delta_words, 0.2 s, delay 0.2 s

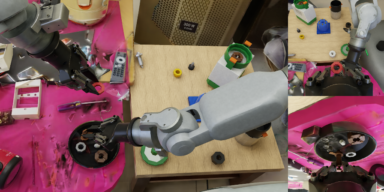R -51 821 363, -73 65 23, -31 -1 -95, 13. L -26 629 397, 54 84 3, 6 0 -100, 29. Camera 869, 12 85 51, 99 -14 0

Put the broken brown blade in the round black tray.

R away 2 tipaway 0 open 12 L right 0 close 29
